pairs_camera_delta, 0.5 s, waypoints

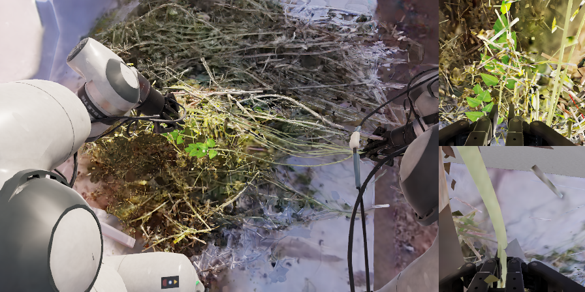R 467 26 857, -47 34 81, -10 89 -44, 10. L -123 -66 819, 49 38 78, 21 -92 32, 18. Camera 915, -11 -45 -89

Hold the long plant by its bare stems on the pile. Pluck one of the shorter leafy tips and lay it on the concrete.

R: grip=-10 | L: position x=+18 y=+33 z=+43 rotation rx=+9.7 ry=+4.3 rz=+0.7
